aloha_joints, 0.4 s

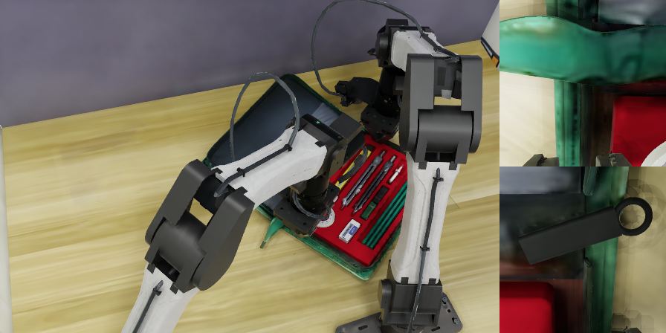R joints -21 120 87 -57 0 -57, 360 -366 20, -1 0 -100, 59 -81 -1, 14. L joints -60 129 105 -67 0 -95, 212 -144 35, -1 1 -100, 56 -83 -2, 13. Camera -249 109 989, 53 -18 -83, -32 -95 0
[-1.052, 2.248, 1.833, -1.169, 0.007, -1.653, 0.17, -0.366, 2.088, 1.510, -1.000, 0.005, -0.996, 0.17]

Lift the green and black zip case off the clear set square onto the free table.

[-1.052, 2.258, 1.786, -1.110, 0.011, -1.653, 0.16, -0.366, 2.089, 1.510, -1.000, 0.005, -0.996, 0.16]
